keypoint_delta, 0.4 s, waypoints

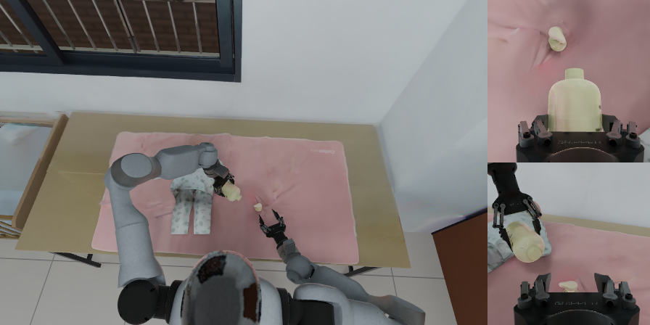R 120 1214 397, -35 34 87, 93 0 37, 62. L -51 1253 519, 31 94 -13, -59 9 -80, 71. Camera 1333, 1 88 47, 100 -2 0

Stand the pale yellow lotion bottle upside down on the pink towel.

R500500500496500498504500502 L503467501526497534478503468
